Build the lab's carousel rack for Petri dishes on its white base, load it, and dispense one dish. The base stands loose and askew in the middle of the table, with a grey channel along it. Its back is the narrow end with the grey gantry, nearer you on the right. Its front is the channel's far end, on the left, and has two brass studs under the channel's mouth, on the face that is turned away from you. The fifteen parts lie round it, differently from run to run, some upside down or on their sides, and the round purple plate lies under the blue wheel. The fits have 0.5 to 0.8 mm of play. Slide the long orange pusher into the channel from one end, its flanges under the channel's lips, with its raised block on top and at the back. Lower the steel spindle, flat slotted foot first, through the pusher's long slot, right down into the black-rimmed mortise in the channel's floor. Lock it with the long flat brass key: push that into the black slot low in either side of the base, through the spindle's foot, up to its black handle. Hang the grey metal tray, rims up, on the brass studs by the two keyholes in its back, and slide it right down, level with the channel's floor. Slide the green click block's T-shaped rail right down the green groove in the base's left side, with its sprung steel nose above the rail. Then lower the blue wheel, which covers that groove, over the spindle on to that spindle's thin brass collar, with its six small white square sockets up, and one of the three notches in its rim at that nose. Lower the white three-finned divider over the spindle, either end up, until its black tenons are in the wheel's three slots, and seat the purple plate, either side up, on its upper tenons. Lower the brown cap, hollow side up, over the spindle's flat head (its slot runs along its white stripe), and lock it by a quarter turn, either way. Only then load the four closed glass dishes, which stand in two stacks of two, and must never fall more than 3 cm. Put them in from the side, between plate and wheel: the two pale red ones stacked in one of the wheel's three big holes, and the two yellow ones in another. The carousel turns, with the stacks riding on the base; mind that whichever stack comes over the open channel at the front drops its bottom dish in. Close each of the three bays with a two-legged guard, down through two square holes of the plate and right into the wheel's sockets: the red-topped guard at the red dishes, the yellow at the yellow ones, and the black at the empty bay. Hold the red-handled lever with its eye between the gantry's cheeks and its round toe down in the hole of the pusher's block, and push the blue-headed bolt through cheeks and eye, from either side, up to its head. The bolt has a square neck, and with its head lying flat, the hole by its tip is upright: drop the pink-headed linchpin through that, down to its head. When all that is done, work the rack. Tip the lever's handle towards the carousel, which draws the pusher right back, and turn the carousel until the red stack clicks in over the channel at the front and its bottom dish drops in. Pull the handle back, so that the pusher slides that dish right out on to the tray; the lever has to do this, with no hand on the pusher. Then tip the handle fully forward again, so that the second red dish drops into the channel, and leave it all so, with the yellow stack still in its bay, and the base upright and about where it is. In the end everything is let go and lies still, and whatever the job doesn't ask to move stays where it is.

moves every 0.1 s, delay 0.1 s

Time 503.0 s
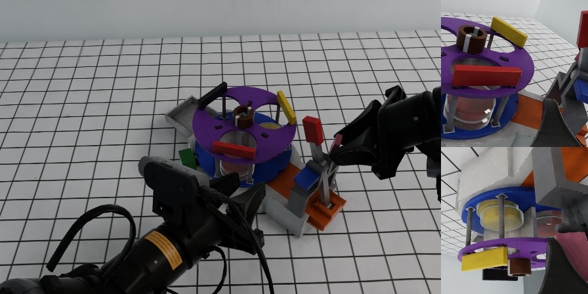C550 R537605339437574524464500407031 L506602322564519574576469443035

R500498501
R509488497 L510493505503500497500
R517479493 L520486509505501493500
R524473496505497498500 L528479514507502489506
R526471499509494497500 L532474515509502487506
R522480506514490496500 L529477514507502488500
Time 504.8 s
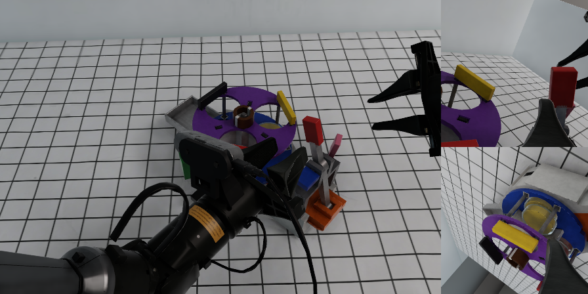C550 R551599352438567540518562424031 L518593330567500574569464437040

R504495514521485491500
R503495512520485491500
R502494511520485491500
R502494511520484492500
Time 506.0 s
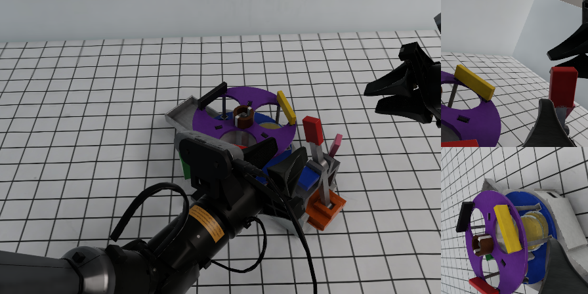C550 R551598358432559543563577494031 L518593330567500574569464437040

R496493503519483492500
R495493502519482492500
R495493502519482492500
R494493501519482492500
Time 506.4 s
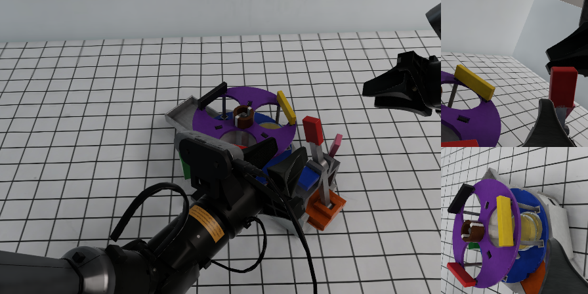C550 R550597359430557542569569521031 L518593330567500574569464437040

R494494501519482492500
R494494501519482492500
R494494501519482493500
R494494501519482493500
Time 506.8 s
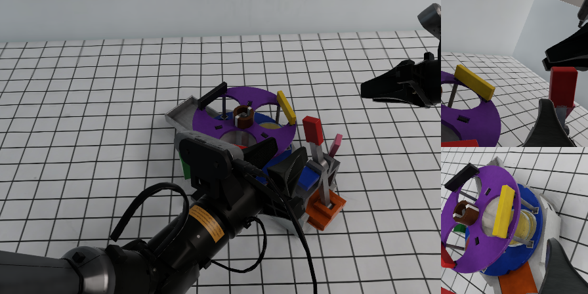C550 R549597360428556540569556546031 L518593330567500574569464437040

R494494501519482493500
R496494502519483492500
R497494502519483492500
R497494503518485493500
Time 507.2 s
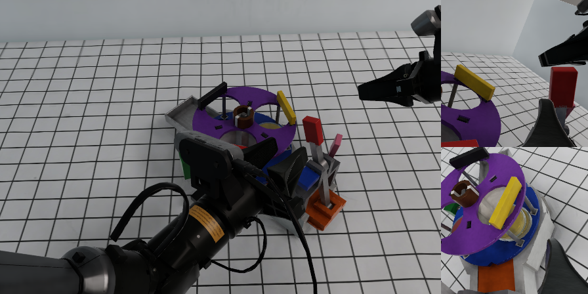C550 R548597360426555538563538568031 L518593330567500574569464437040

R498494503517486494500
R499494502514489496500
R499494502511491497500
R500494501507495499500
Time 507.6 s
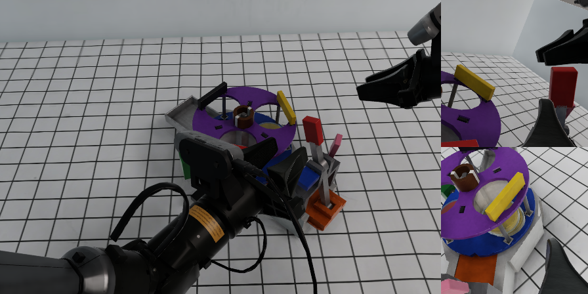C550 R548597361425555537555522580031 L518593330567500574569464437040

R500494501504497500500
R499495501
R500495501
R500495501
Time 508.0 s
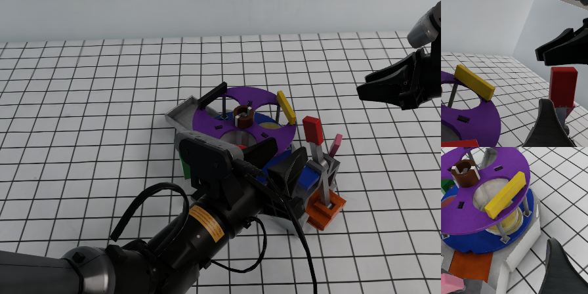C550 R548597361425555537554520582031 L518593330567500574569464437040

R500495501
R499495500
R499497500
hold
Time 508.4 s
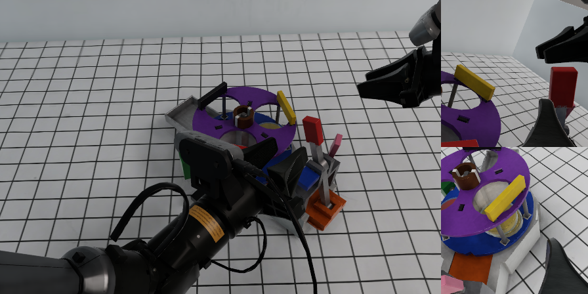C550 R548596362424554537553519582031 L518593330567500574569464437040

hold
hold
hold
L507501507
L512501513
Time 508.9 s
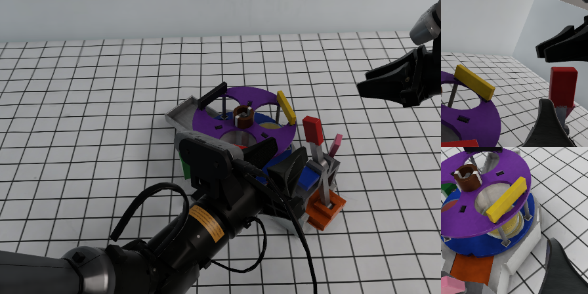C550 R548596362424553536553520582031 L518593330567500574569464437040

L514501515
L512502514
L509504512
L507504511
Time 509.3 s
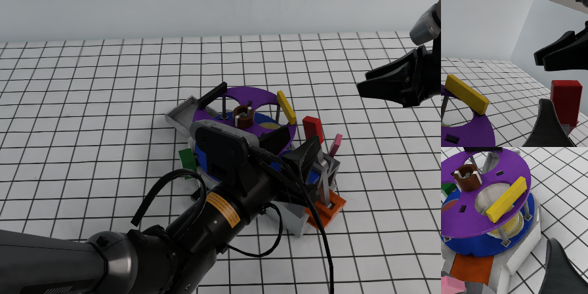C550 R548596362424553536553520582031 L523593335568498574568464436040

L506504509
L505504508
L504504508
L504503508
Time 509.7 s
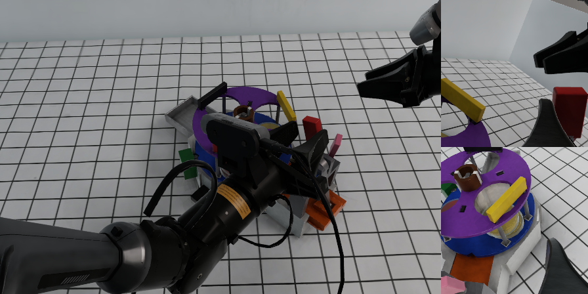C550 R548596362424553536553520582031 L526593337568498573568464436040

L504503508
L502503506
L500504505
L499504503
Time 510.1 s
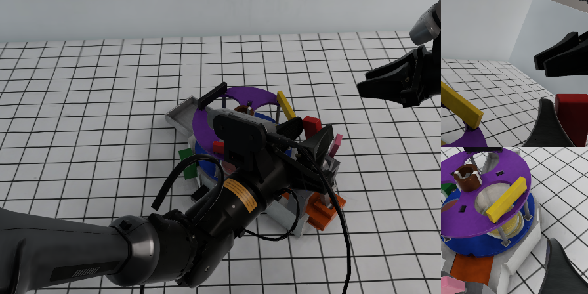C550 R548596362424553536553520582031 L527593338568499573568464436040

L498504503
L498503502
L498503502
L499503502
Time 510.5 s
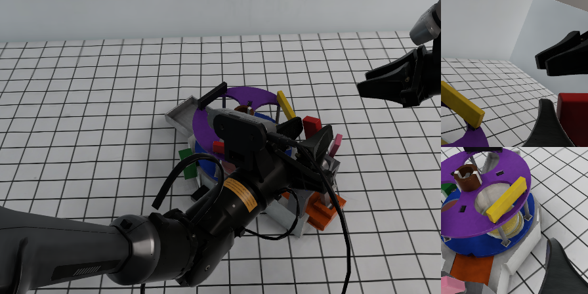C550 R548596362424553536553520582031 L527593339568500574569464437040

L499501501499501500460
L500500500500501500460
L500500500500501500474
L500500500500500500479
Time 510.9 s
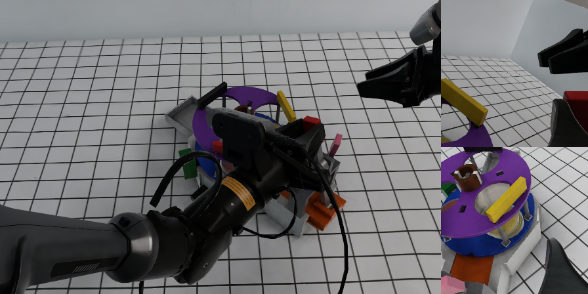C550 R548596362424553536553520582031 L527594339568500573568464437022

L500500500500500500479
L500500500500500500478
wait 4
L499500501498500497490
L498501503495500494490
L496502503493500492490
L496502503492500492490
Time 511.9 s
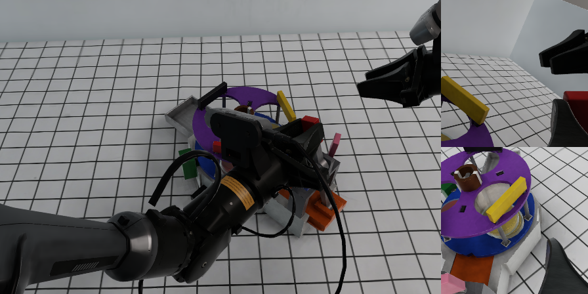C550 R548596362424553536553520582031 L526594339568500573567459438022

L496502503493500492490
L497502503494500493490
L498501502496500495490
L499500501498500497490
